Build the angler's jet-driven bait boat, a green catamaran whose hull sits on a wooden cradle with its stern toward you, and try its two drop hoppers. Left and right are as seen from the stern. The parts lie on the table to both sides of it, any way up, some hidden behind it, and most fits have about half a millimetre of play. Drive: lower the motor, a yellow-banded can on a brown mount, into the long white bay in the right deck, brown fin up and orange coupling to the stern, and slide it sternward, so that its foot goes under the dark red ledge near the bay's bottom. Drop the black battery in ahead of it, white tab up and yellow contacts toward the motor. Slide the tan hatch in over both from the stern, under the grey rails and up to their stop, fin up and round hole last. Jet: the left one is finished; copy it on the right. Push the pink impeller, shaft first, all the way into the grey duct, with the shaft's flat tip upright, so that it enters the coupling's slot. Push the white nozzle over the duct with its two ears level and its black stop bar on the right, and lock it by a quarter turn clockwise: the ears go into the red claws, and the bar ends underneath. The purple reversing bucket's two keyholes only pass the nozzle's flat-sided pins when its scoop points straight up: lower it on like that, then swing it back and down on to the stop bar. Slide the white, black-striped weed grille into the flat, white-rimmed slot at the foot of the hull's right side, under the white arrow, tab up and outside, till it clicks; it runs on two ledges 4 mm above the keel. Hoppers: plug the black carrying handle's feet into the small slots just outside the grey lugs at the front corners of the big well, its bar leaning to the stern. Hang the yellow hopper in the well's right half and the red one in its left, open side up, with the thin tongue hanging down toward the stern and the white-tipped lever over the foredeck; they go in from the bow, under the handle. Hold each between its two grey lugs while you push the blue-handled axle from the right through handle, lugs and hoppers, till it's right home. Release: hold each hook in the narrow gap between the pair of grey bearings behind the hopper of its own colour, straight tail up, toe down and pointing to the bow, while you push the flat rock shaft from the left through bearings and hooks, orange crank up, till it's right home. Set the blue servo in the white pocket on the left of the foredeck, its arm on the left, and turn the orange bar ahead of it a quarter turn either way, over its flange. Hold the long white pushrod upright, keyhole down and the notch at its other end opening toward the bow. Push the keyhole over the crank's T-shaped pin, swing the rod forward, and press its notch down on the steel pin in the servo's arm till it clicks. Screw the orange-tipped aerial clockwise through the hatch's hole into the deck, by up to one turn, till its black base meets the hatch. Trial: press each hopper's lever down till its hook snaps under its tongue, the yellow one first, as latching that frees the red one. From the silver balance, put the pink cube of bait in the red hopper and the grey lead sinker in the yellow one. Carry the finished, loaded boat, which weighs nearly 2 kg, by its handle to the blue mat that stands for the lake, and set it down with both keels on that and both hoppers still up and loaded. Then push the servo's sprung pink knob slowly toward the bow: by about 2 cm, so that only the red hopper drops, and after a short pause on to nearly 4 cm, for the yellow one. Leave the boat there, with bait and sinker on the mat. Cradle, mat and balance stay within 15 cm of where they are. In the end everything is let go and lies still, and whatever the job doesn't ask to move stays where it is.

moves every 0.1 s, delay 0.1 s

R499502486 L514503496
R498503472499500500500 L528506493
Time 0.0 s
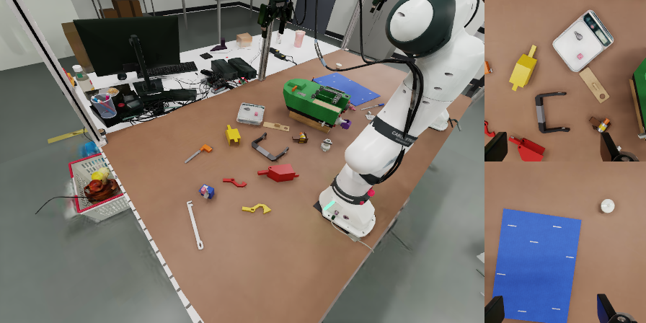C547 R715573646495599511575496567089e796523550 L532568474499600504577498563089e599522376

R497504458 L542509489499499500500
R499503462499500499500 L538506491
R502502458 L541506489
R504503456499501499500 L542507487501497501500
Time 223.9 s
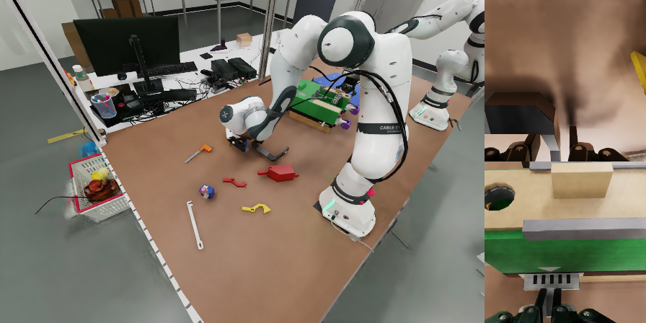C547 R664672536466582454419500559010e760538518 L534685456547576546430500571032e568540395

R489499487
R490499487
R490499487
R490499488
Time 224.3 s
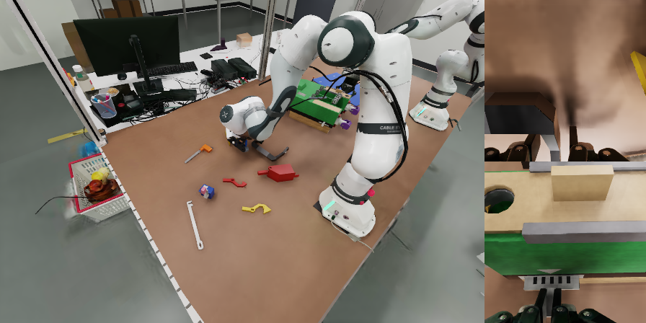C547 R664672536466582454419500559010e760538518 L534685456547576546430500571032e568540395

R491499489
R492499490
R492499491
R493499492
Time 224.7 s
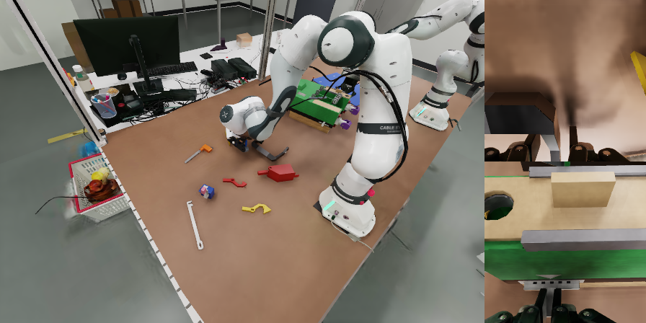C547 R663672535466582454419500558010e760539517 L534685456547576546430500571032e568540395

R496499495
R498499499
hold
R499499499
R499499499
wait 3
R499499499
hold
hold
R499499499500500500516 L500500500500500500468
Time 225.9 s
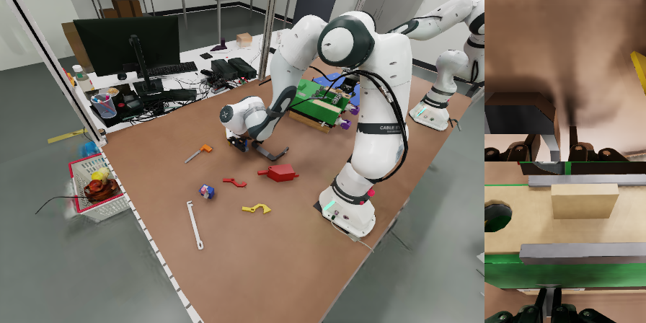C547 R662672533466582454419500558010e760539517 L534685456547576546430500571032e568540395

R499499499500500500516 L500500500500500500468
R504490506500499500516 L500485501500500500470
R510481514500499500515 L500470502500500500480
R515476520500499500505 L499457509500500500489
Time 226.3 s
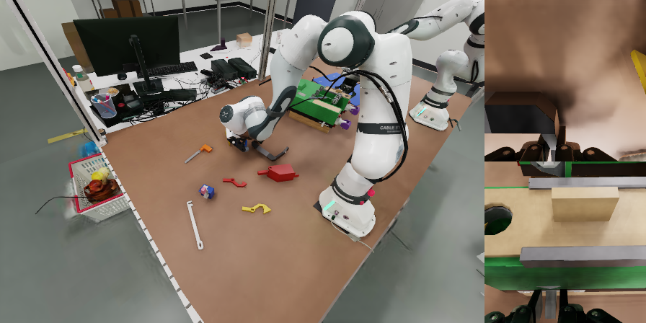C547 R661671533466582454419499558024e760539517 L534684457547575546430500571011e569540394

R520472524 L498449513500500501489
R526474525 L499447516499500501489
R531476526499500498514 L501449519499500502490
R534478526498499498514 L503451520
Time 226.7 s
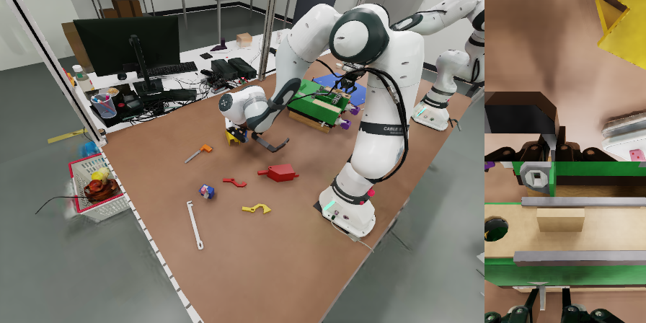C547 R660664538464582455419497558027e763536520 L533672462546575547430499571011e573535391

R535478526497499498512 L503453521500501502490
R532485520497499498500 L503467514
R525480531496499499500 L504461519501502505490
R518475542495499500500 L506454525503502508490
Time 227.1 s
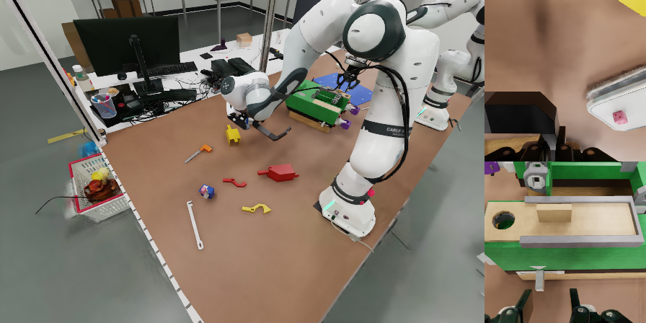C547 R663657544464581454419497559040e768532524 L533659468545575548430496572011e579531387

R509476550495499501500 L508450530504503510490
R501477552495499501500 L509450531504503511490
R497482550495498501500 L509454529504502512490
R501493538498497500500e488507516 L505470519502501510490
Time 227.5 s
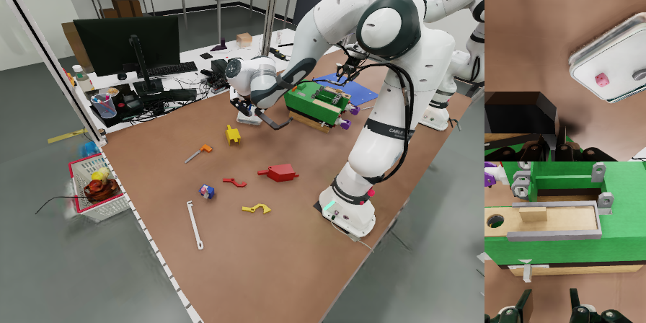C547 R662649553461577450420498560040e769531528 L535647476543575551433489573011e585528384

R496502536499497499500e479513513 L506473519502501510490
R490507534499497499500 L507474520503501512490
R483507536498497500500 L510470524504501513490
R488509532 L509476518503501511490
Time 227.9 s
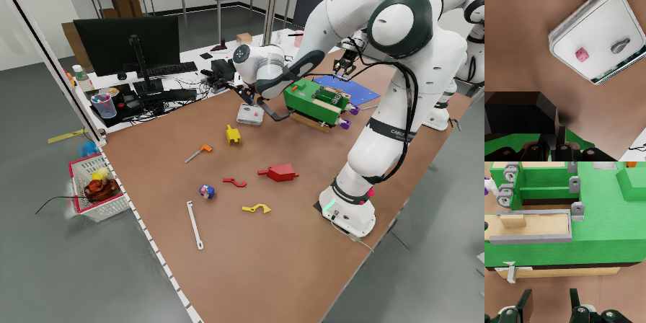C547 R656643561459574446420499560040e764534532 L537637485537576553437478574011e590525381

R484515523498498500500 L511474519503501511490
R480519514498498501500 L512474521504501513490
R474522508497498502500 L514471525504501515490
R483520509 L512478518503500512490
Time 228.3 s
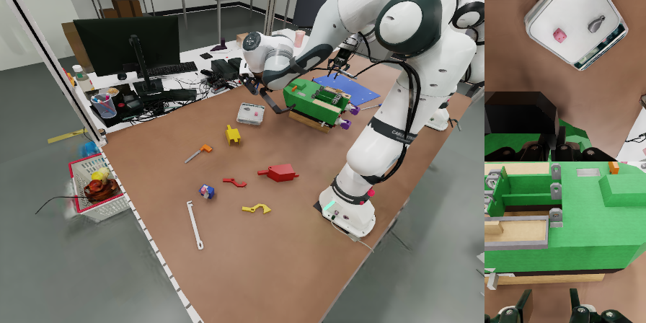C547 R647644564457571444420499560040e757539533 L540629492531577556442468575011e594524379

R494517513 L515478519503501513490
R504513516 L515477520504501514490
R509508517 L517474524504502516490
R511506516 L521473527505503518490
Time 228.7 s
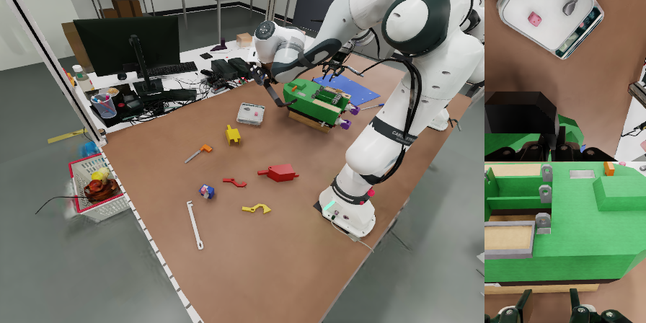C547 R641647563457570443419500559040e752544533 L545622500523577559448459575011e598523378

R512505515 L523473529505503519490
R511506513 L522475527505502519490
R509505508 L523477527505502520490
R506504502 L524478527505502520490
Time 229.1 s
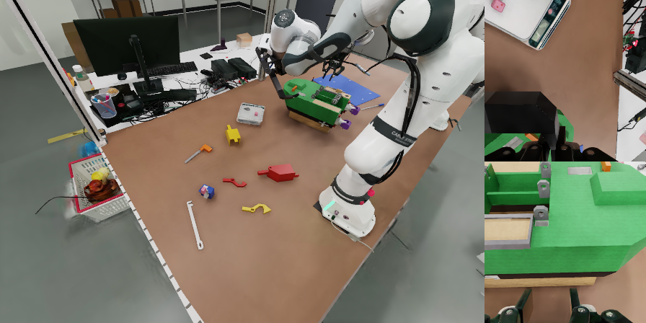C547 R643648566457570442419499559040e752544535 L552614510513577563459447574011e602522377

R503503498 L522480523504502518490
R502501497 L524481524504502519490
R502501498 L524481526504502520490
R502500499 L521483523504502518490
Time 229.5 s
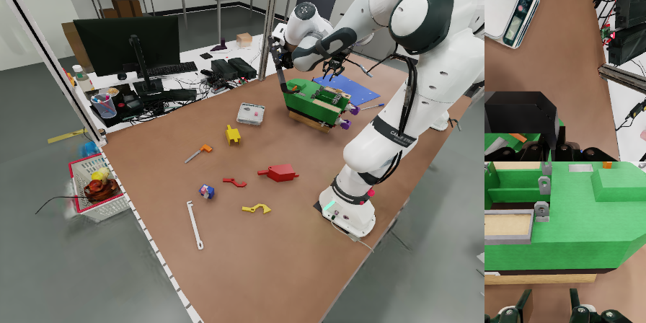C547 R644649567458570442419499559040e751544535 L560609519502576565473438574011e605522377

R502500499 L520486521504502516490
R502500499 L517489519503501514490
L516491519503501514490
L517492521503501514490
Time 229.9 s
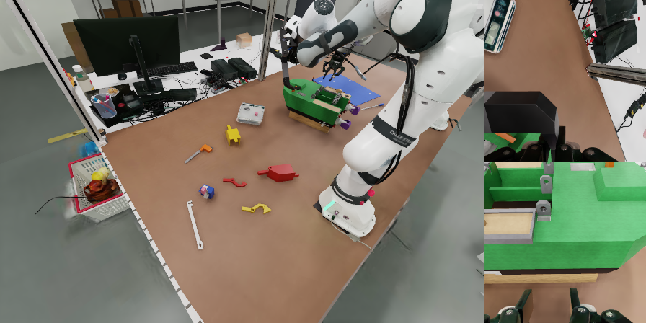C547 R644649566458570442419500558040e751544535 L566605525492575566486433573011e606522378

L519492521504501514490
R501498501 L520493521504501513490
R500498501 L520493521504502512490
R500498501 L520492522504502512490
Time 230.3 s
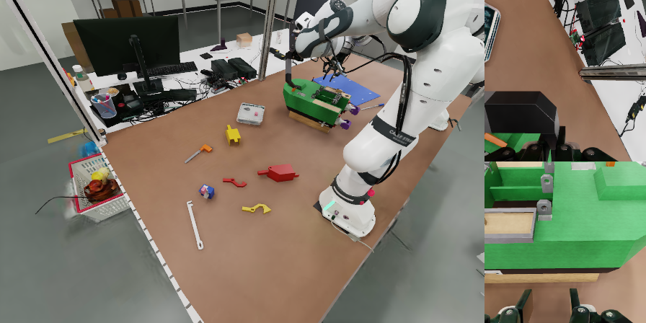C547 R644649566458570442419500558040e751544535 L572603530482573566498432573011e606523380

L520490524504502512490
L521490526504502512490
L522491526503503511490
L523492525502502511490
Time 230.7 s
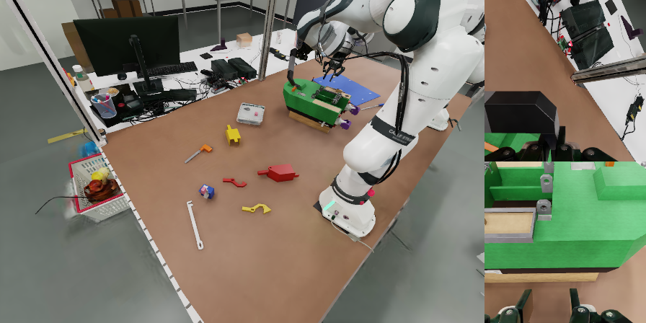C547 R644649567458570442419500558040e751544535 L577602534474568568509431572011e605523382

L531493529501503515490
L538493533500503519490
L532494528500502515490
L535495530500502516490
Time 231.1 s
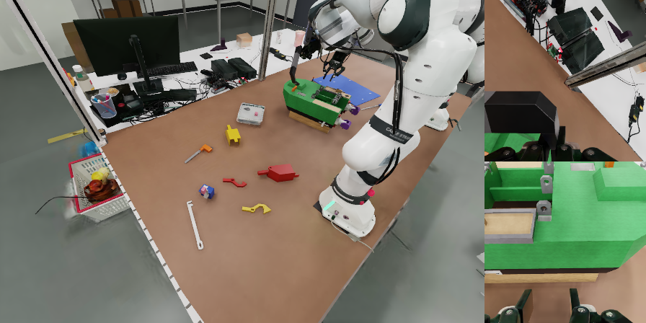C547 R644649567458570442419499558040e752544535 L584601539464564568522435573011e605524386

L536497530500503519490
L540499531499503522490
L546502532498503523490
L549505530497503524490
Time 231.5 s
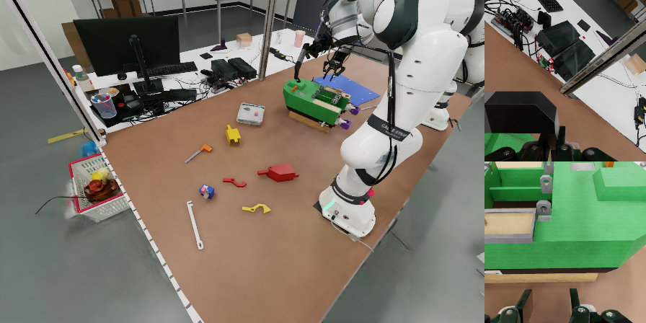C547 R644649567458570442419499558040e752544535 L593601545453557567537444574011e607526391

L549507528496502524490
L548510525495502524490
L547513523494502524490
L546516518493502525490
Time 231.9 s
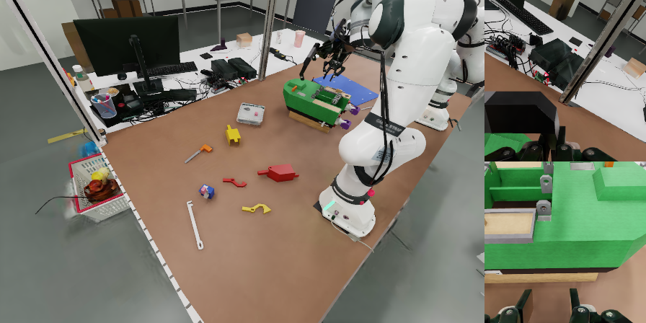C547 R644649567458570442419500559040e752544535 L606603549440547564549459576011e611530400

L546519515491501525490
L545523508490500525490
L544526503490500524490
L533520504492501518490
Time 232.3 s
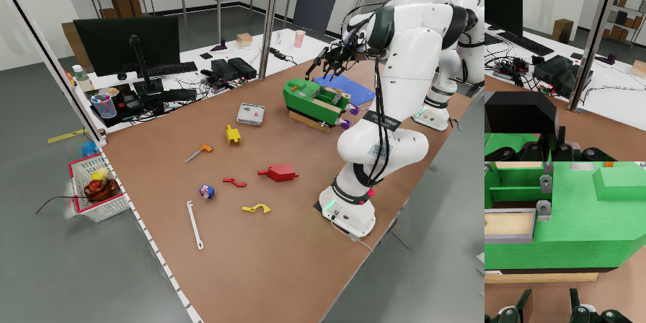C547 R644649567458570442419500559040e752544535 L617609550429536560556479580011e617537410

L529522497493501515490
L525522491493500514490
L523522487493500514490
L523522484495500510490
